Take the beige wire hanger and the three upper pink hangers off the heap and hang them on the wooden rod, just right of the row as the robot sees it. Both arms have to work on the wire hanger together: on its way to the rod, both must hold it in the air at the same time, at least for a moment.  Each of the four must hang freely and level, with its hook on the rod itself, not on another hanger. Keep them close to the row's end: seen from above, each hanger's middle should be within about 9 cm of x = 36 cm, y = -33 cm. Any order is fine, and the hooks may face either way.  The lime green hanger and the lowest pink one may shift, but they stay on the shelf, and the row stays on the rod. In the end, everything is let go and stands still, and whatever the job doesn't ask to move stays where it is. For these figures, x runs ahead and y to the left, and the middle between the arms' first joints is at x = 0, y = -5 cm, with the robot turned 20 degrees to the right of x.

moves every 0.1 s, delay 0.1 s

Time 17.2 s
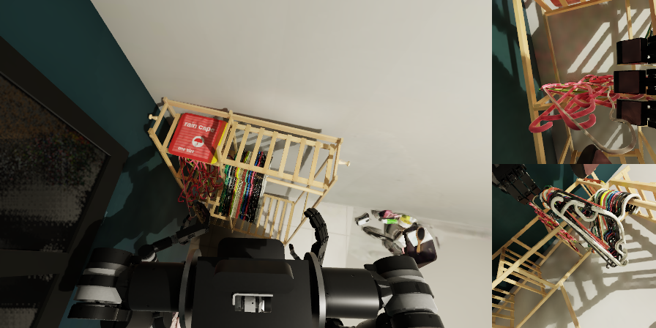C568 R553807277435432533523524594117e590776181 L421837313516589544439544434052e387785195

hold
hold
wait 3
L500500500500500500493
L500500500500500500493
hold
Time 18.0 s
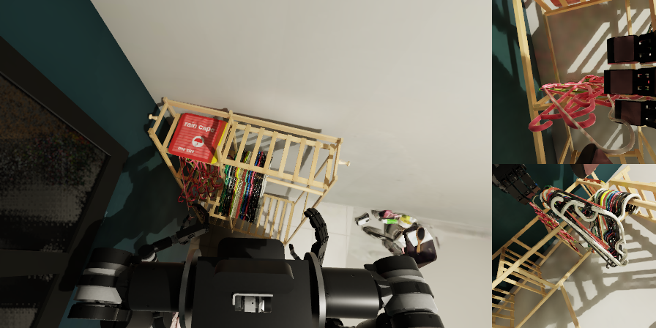C568 R553807277435432533523524594117e590776181 L421837313516589544439544434042e387785195

hold
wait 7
L500500500500500500494
L500500500500500500494
hold
hold
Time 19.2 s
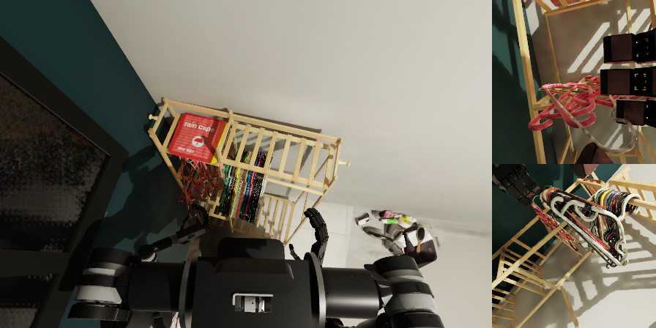C568 R553807277435432533523524594117e590776181 L421837313516589544439544434036e387785195

hold
hold
L501495500498500498500
L502490501497500497500
L502488501498500497500
L502488500498499497500
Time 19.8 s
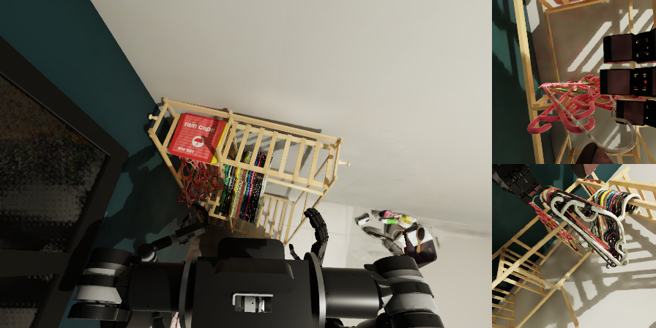C568 R553807277435432533523524594117e590776181 L422834313519589541441543432035e386785195

L502489500498499497500
L503489500498500497500e495499498
L502493500e494499499
hold
hold
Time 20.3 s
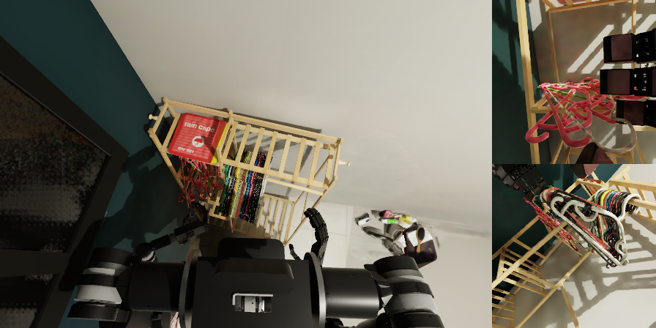C568 R553807277435432533523524594117e590776181 L423829313522590538443544431035e385784194

hold
L500499500500500498500
L501498500501500497500
L502497500501499495500
L503496499501499492500
L504494499501499490500
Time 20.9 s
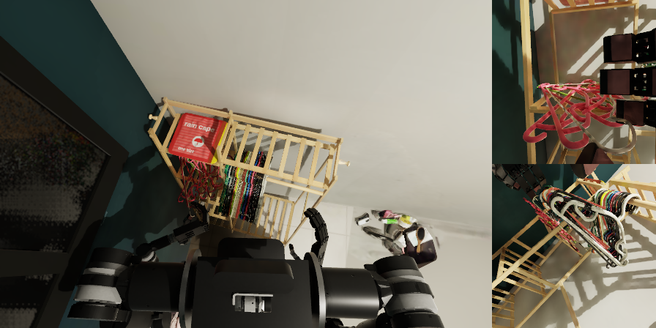C568 R553807277435432533523524594117e590776181 L424828313529587539447549431035e387784194

L504492500501499488500
L505492500502499487500
L505492499502499487500
L505491499502499487500
L505491499502499486500
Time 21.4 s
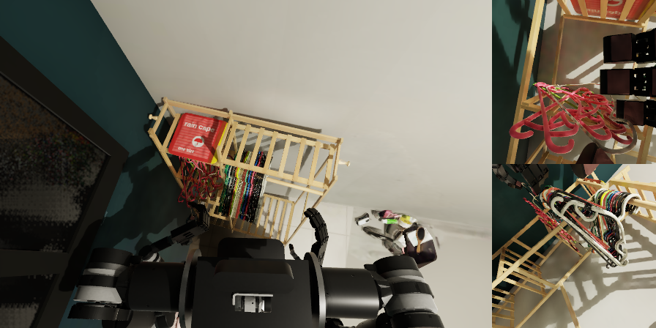C568 R553807277435432533523524594117e590776181 L426824313546578542459560431035e390785196

L504492499501499486500
L503492500502499487500
L503492500502498487500
L502492499502498487500e501502504
L501491499502498486500e499502505
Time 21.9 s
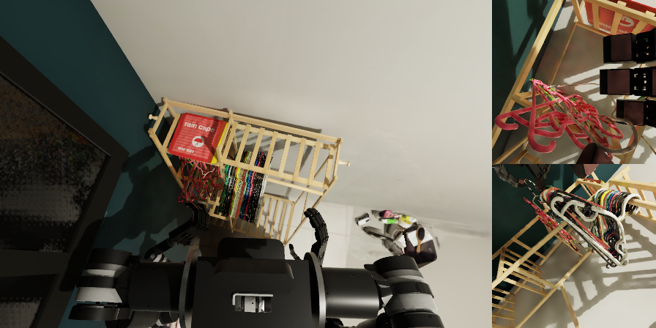C568 R553807277435432533523524594117e590776181 L428820312563564545477570433035e394787199

L501492498501499486500
L500492499502498487500
L499492499502498487500
L499492499502498487500
L498492499502497487500
